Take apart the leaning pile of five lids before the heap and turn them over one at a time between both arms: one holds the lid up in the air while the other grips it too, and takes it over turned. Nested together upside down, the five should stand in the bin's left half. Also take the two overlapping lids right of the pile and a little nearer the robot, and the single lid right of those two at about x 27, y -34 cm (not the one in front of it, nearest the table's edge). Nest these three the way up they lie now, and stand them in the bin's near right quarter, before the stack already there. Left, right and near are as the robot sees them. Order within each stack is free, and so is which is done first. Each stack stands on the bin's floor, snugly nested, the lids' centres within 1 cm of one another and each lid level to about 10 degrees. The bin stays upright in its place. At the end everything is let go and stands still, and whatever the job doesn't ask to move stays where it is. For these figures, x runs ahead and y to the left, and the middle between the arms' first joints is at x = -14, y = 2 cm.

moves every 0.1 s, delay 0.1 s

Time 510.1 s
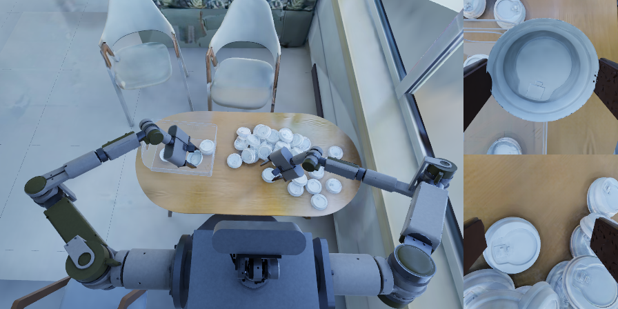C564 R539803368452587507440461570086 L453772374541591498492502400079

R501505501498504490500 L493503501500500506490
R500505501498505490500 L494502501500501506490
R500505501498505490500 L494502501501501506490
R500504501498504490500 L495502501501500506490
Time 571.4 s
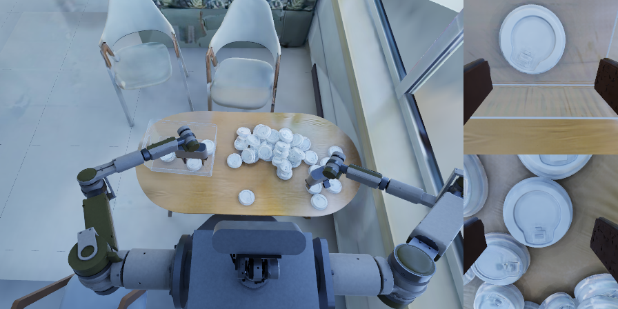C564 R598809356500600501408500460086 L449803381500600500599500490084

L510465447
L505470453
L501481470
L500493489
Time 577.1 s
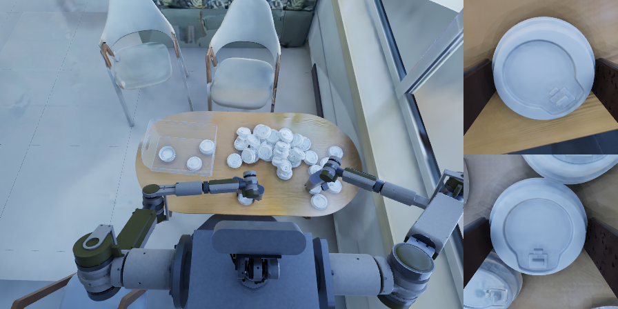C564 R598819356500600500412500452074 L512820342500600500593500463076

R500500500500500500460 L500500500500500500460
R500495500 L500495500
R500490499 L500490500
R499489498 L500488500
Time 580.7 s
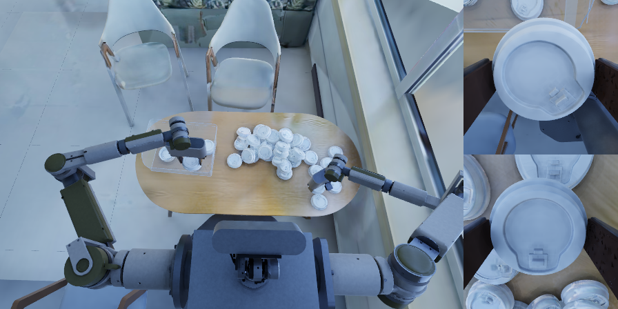C564 R598807352500600500412500452074 L452759365500600500599500490076

L503542532499499497490
L499561540
L493575538
L487582530
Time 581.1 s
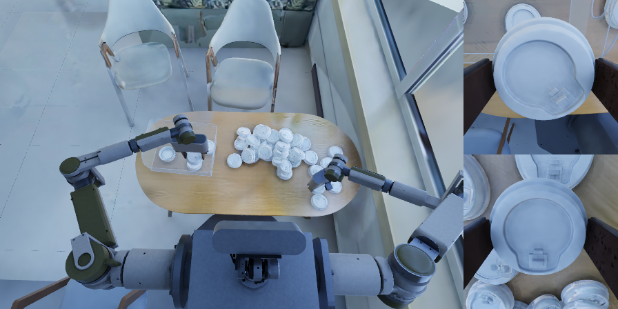C564 R598807352500600500412500452074 L452779380503600500599497490076

L481580522499500502490
L482567511499501503490
L488542503
L495516499
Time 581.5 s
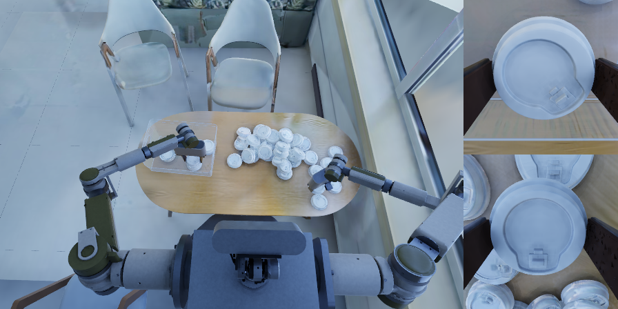C564 R598807352500600500412500452074 L445809388500600500599500490076

L499503499
hold
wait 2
R495502500500499500490
R481506502500497500490
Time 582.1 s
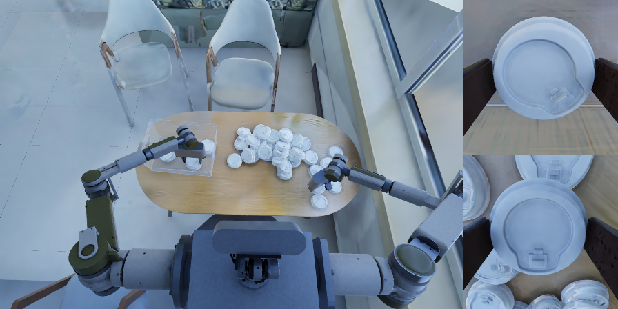C564 R598807352500600500412500452074 L445812388500600499599500490076

R463511504499496499490
R444515504499494499490
R428516501500492500490
R416514496499492500490
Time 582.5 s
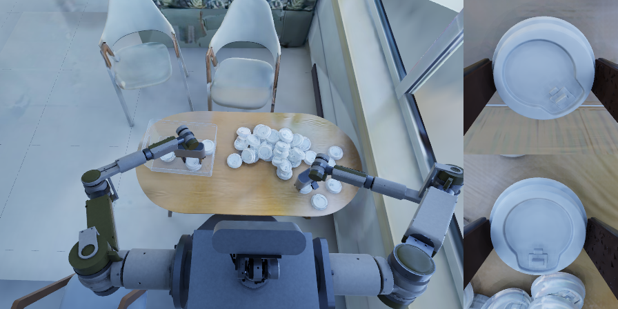C564 R580811354501600499416501446074 L445812388500600499599500490076

R408511491499492501490
R404507485500491501490
R406502479501492501490
R413497476501493502490
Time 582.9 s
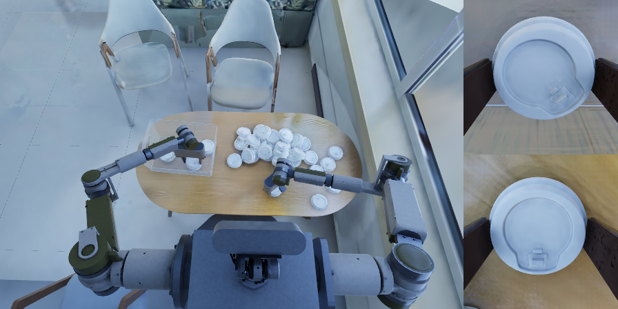C564 R542815351501600499422501437073 L445812388500600499599500490076

R427494475501494502490
R444494479501495501490
R466496487500497501490
R486498495
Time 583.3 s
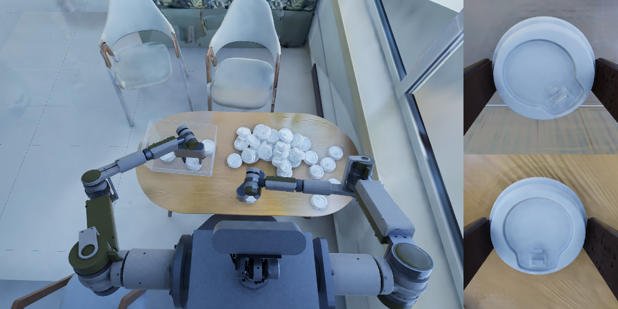C564 R513813342499600500428500431073 L445812388500600499599500490076

R498500499
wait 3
R500501500 L500501500
R500502500 L500502500
R500503501 L500503500
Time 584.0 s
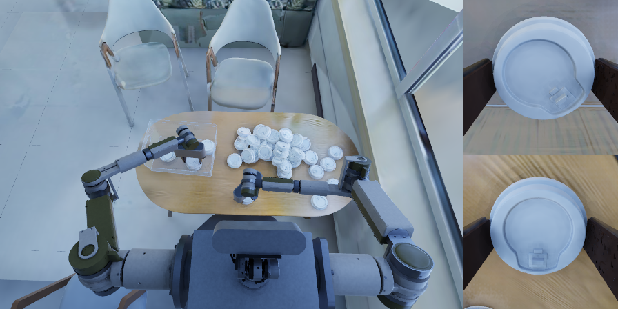C564 R512813342499600500428500431073 L445812388500600499599500489076

R500504500 L500503500
R500503500 L500503499
R500502500 L500503500
R500502500 L500502500
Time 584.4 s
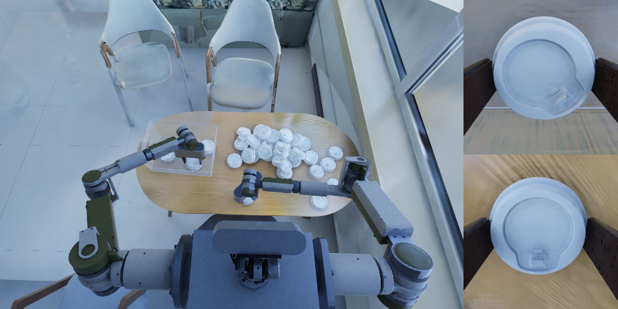C564 R513815342499600500427500431073 L445813388500600499599500489076

R500503500 L500502499
R500503500 L500503500
R500502500 L500503500
R500502500 L500502500
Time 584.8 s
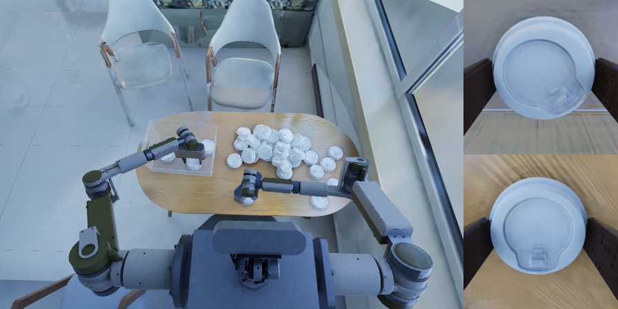C564 R513816342499600500427500431073 L445814388500600499599500489076

R500502500 L500502500
R500502500 L501502500
R500502500 L501502500
R500502500 L500502500
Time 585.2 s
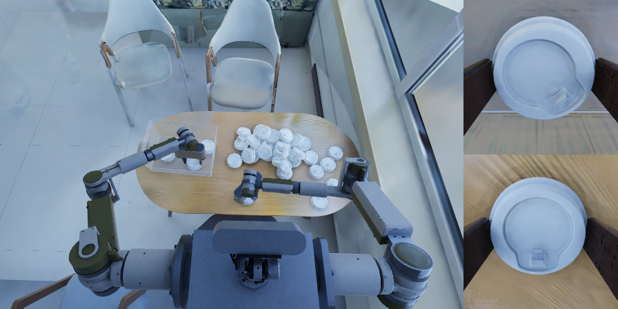C564 R513817342499600500427500431073 L445815388500600499599500489076

R500503500 L500503500
R500503500 L500503500
R500502500 L500502500
hold
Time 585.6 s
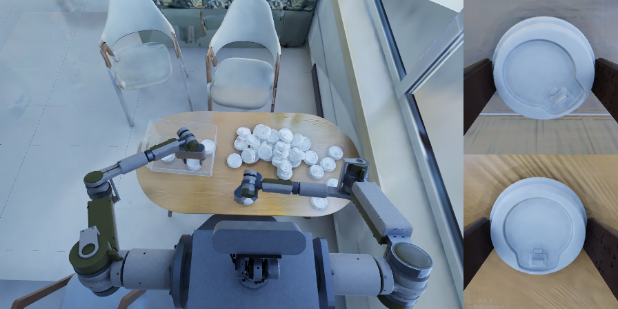C564 R513818342499600500427500431073 L445816388500600499599500489076

hold
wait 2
R500500500500500500514 L500500500500500501514
R500500500500500500512 L500500500500500501508
R500501500500500500506
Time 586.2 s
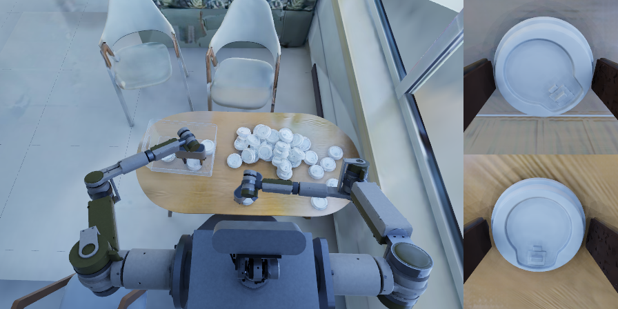C564 R513818342499600500427500431083 L445816388500600500599500489082

hold
hold
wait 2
R500494500 L500494500
R500488500 L500489500
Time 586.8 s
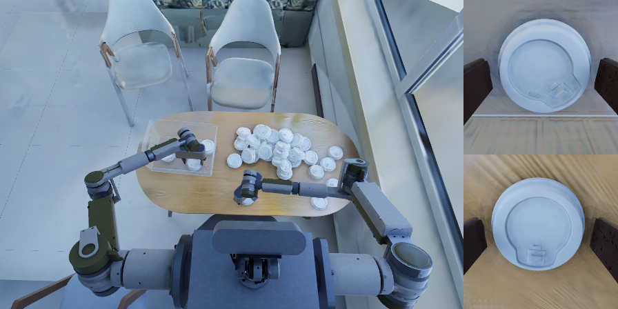C564 R513818342500600500427500431086 L445816388500600499599500489084

R500486500 L500487500
R500486501 L500486500
R500488501 L500487501
R500489501 L500488501
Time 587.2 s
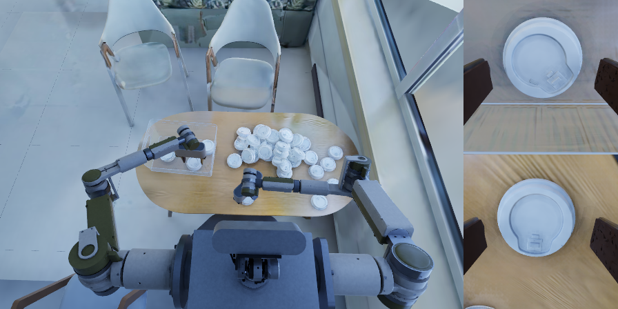C564 R513812342499600500428500431086 L445810388500600499599500489084

R500491500 L500491500
R500493500 L500493500
R500495500 L500495501
R500496500 L500496501
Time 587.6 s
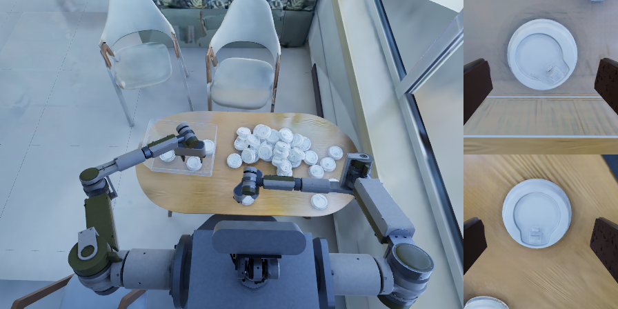C564 R513809342499600500428500431086 L445807388500600499599500489084

R500498500 L500498500
hold
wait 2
R507499503
R525495510
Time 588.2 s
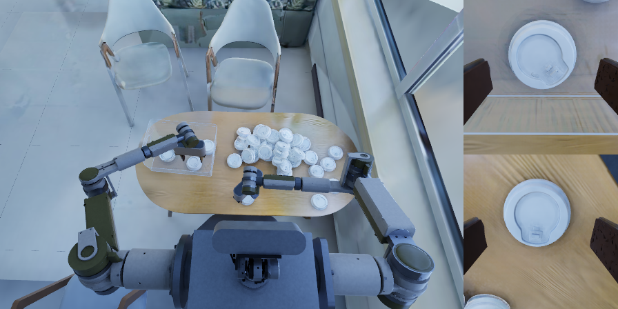C564 R514808342499600500427500431086 L445806388500600499599500489084

R548490518500500499500
R566484523
R575477522
R578472518
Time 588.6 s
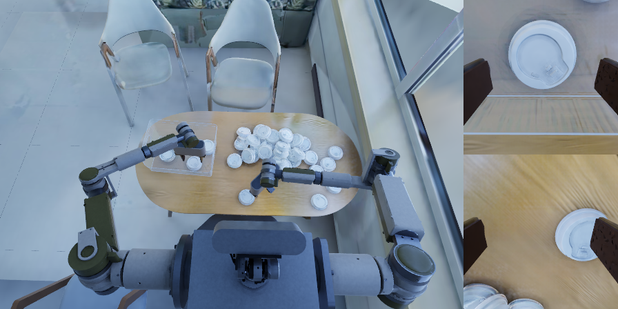C564 R535803348500600500428500431086 L445806388500600499599500489084

R574470512
R564472505
R548477501
R528485500
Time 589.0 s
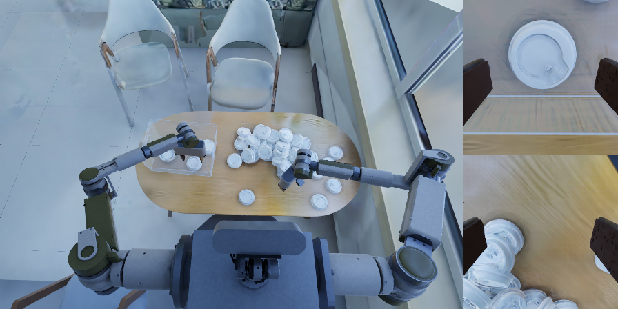C564 R566790351501600500428500431086 L445806388500600499599500489084

R511494500
R502499500
hold
hold
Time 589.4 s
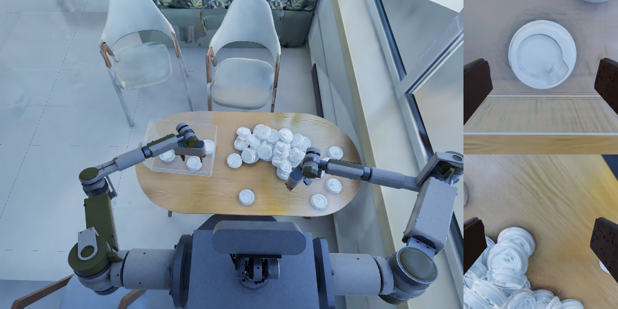C564 R568788350500600500427500431086 L445806388500600499599500489084

hold
L503496494
L509486479
L514475462
L515469450
L512468446
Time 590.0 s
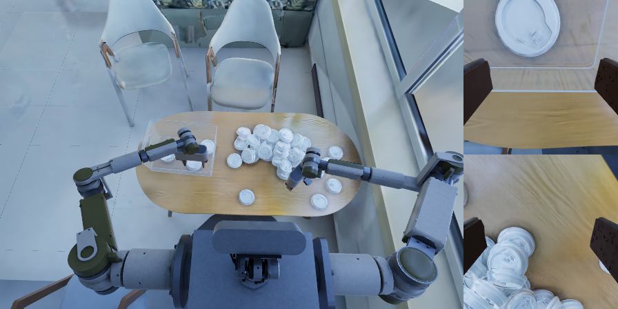C564 R568788350500600500427500431086 L450799376500600499599500490084

L507473453
L502483471
L500493489
L500499498
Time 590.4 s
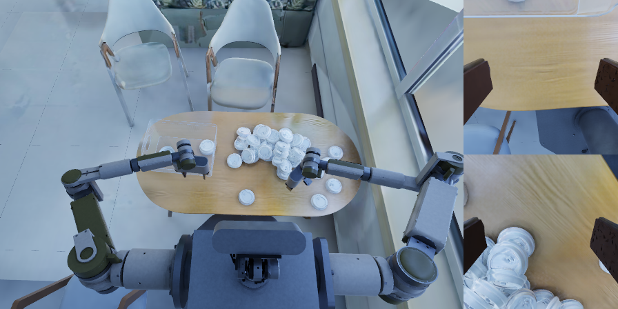C564 R568788350500600500427500431086 L452789359500600499599500489084

hold
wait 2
L506503501
L522513502500503501500
L544525500500507501500
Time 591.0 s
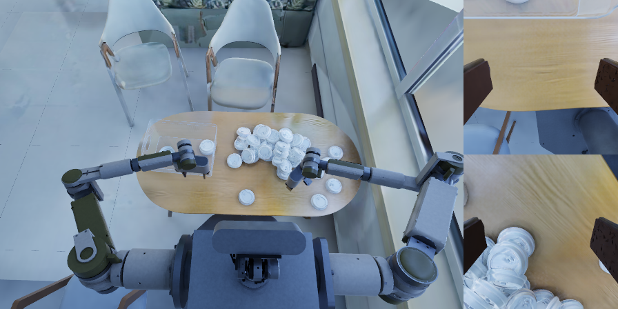C564 R568788350500600500427500431086 L454790360499600500599501489084

L565534495499509500500
L579536488499511500500
L588534478500511500500
L590529470500510499500
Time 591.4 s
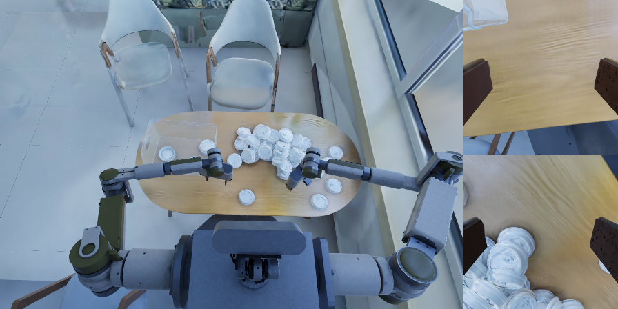C564 R568788350500600500427500431086 L481804357498600500597502476084

L582521467499509498500
L565513470500507498500
L540507479500505499500
L515502491
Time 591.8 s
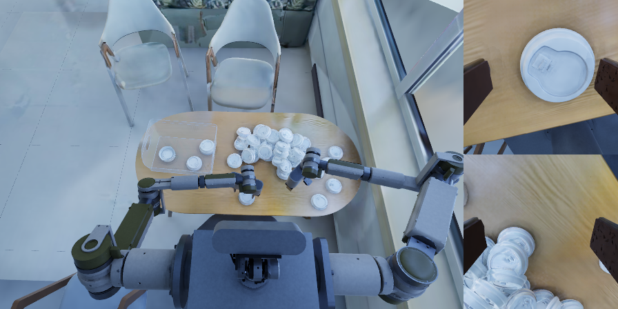C564 R568788350500600500427500431086 L511812344500600500594500465084

L503500498
hold
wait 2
L499503500
L499505499
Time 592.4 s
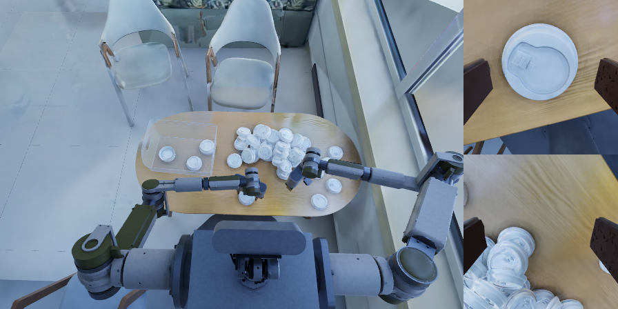C564 R568788350500600500427500431086 L514813343500600500593500463084

L499505499
L498505500
L498505500
L499504499
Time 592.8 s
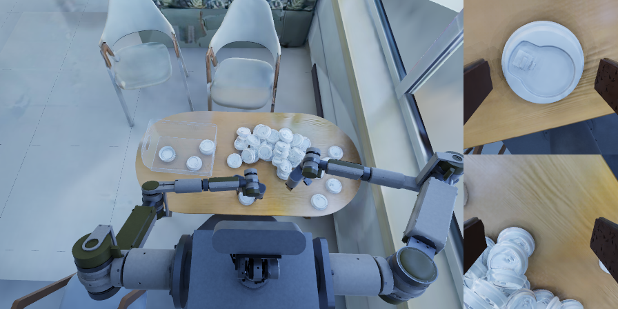C564 R568788350500600500427500431086 L513815343500600500593500463084

L500504500
L500504500
L500503500
L500503500
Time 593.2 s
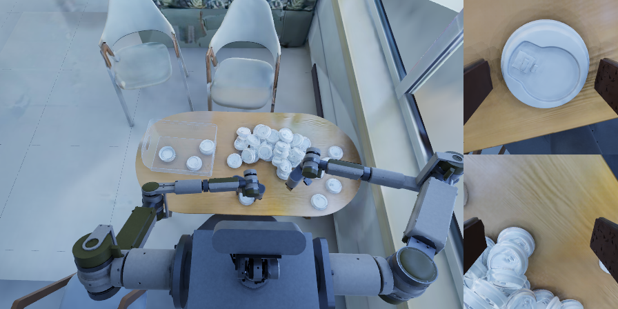C564 R568788350500600500427500431086 L512817343500600500593500464084

L500502500
L500502499
L500502500
L500502500
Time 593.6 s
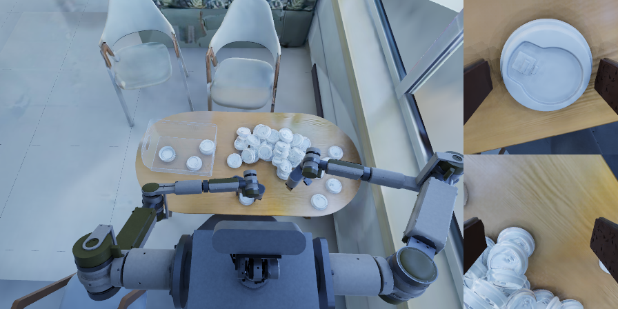C564 R568788350500600500427500431086 L512818343500600500593500464084

L500503500
L500503500
L500502500
L500502500
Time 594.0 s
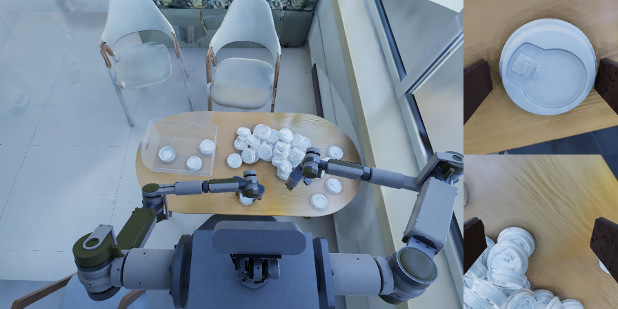C564 R568788350500600500427500431086 L512819343500600500593500464084

L500502500
L500502500
L500502500
L500502500
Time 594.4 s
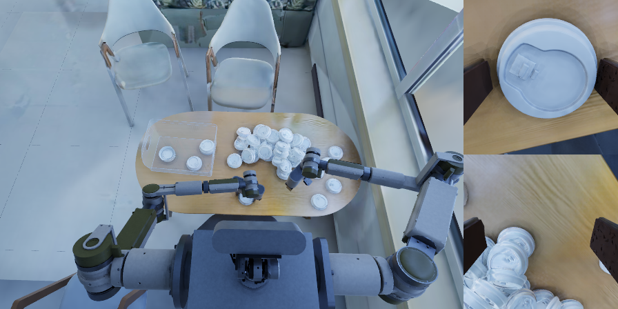C564 R568788350500600500427500431086 L512820343500600500593500464084

hold
hold
hold
hold
L500500500500500500460
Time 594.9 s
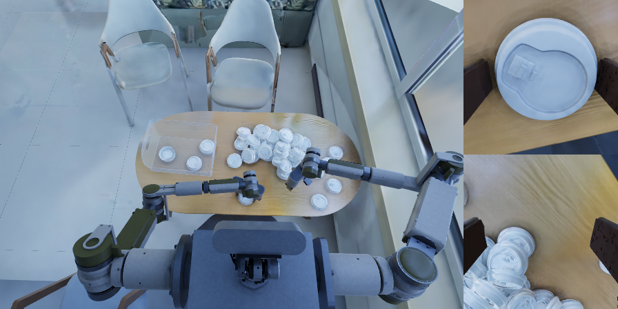C564 R568788350500600500427500431086 L512820343500600500593500464084

L500500500500500500460
L501500500500500500460
L500500500500500500460
L500500500500500500460
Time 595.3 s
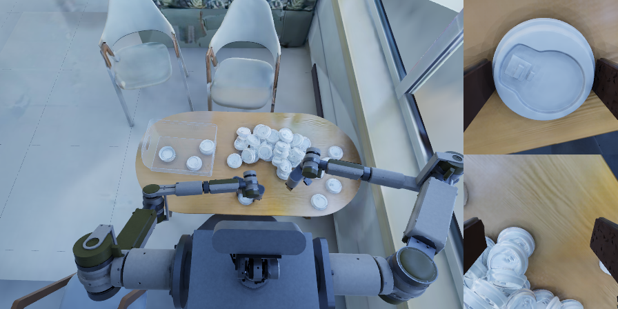C564 R568788350500600500427500431086 L512820343500600500593500464079

L500495500
L500489500
L500487500
L500488500
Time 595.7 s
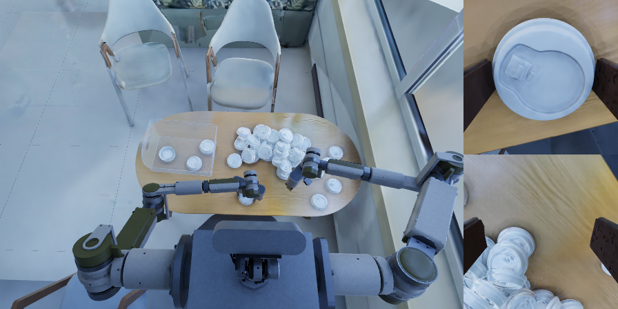C564 R568788350500600500427500431086 L513817342500600500593500463079

L500491501
L500493501
L500495501
L500497500
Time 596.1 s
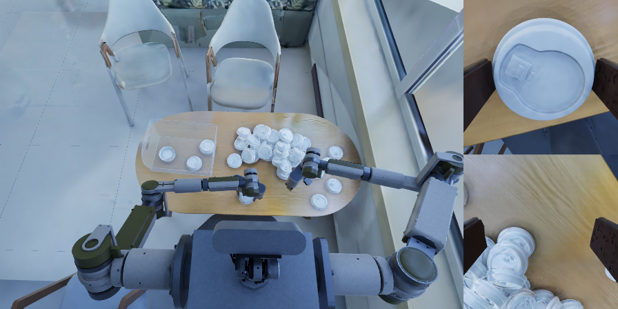C564 R568788350500600500427500431086 L513814342500600500593500463079

hold
hold
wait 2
L494497504500499500490
L479487515500497500490
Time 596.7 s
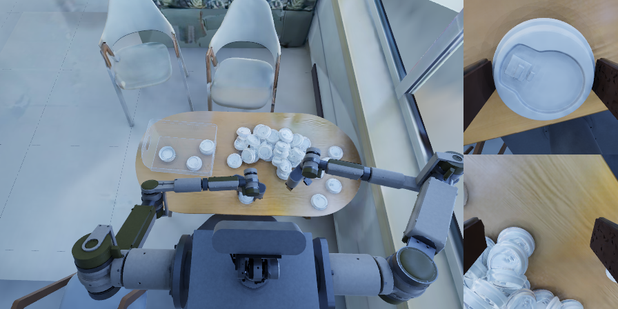C564 R568788350500600500427500431086 L512813343500600500593500463079

L459473528500495501490
L442459536500494502490
L431446538501493502490
L426435533501491502490
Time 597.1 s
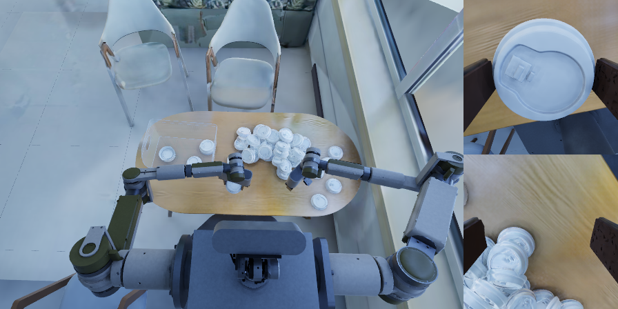C564 R568788350500600500427500431086 L490796356498600499596501471079

L427429523501491501490
L432428513502491499490
L440433502501491499490
L451443495501493499490
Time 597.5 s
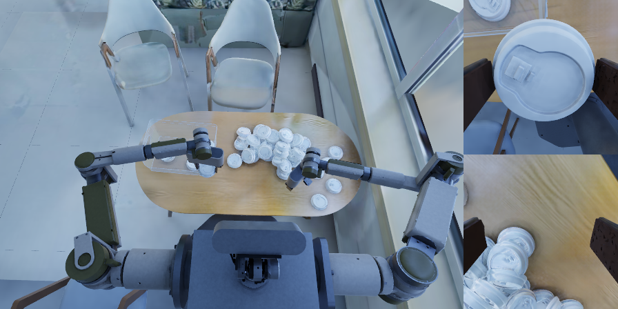C564 R568788350500600500427500431086 L465769362498600499599501483079

L466457493501495498490
L480475494501497499490
L492490498
L499498500
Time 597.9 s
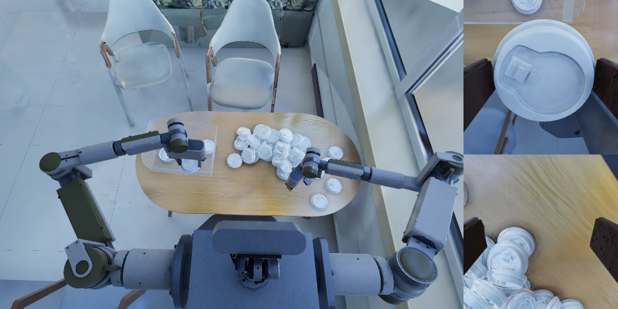C564 R568788350500600500427500431086 L452754360500600500599500489079

hold
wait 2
L501506506500500499490
L504522521499500497490
L505543538499499497490
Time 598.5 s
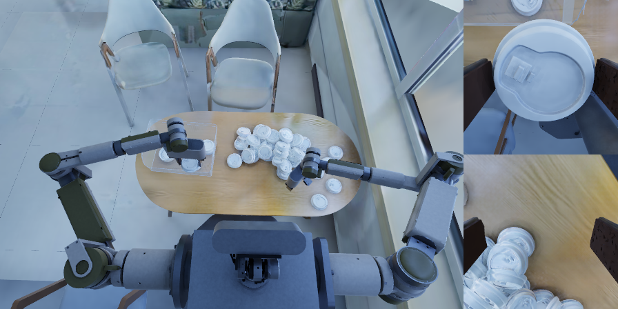C564 R568788350500600500427500431086 L452757364502600500599498489079

L502563547500498498490
L495580547
L485589539
L481587526499501503490
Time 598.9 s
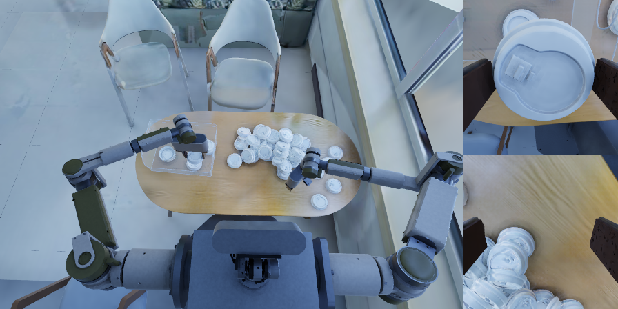C564 R568788350500600500427500431086 L450789385504600501599496491079

L480572514499501504490
L487545505
L495518500
L499503499
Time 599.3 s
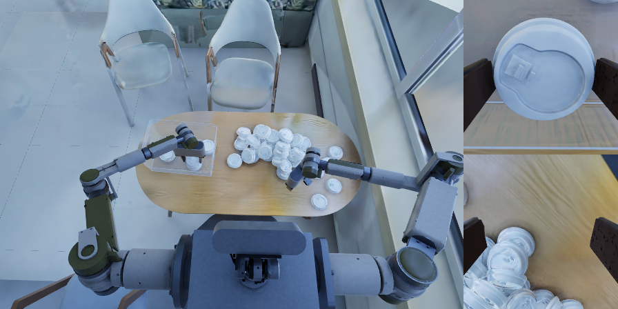C564 R568788350500600500427500431086 L445810388500600500600500490079

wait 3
L500502500
L500503500
L500504499
L500504500
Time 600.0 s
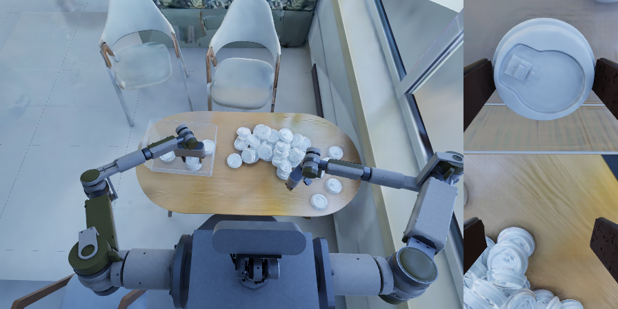C564 R568788350500600500427500431086 L445811388500600500600500490079

L500503500
L500502500
L500502499
L500503499
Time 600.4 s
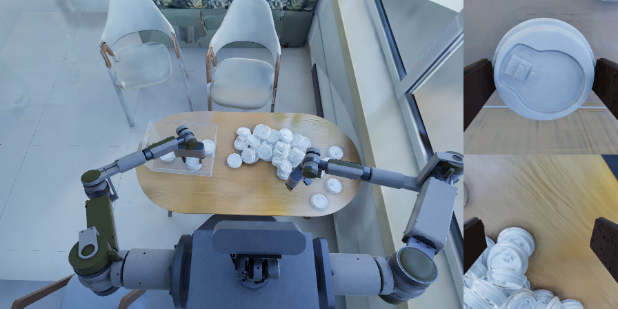C564 R568788350500600500427500431086 L445812388500600500600500490078

L500503500
hold
L500502500
L500502500
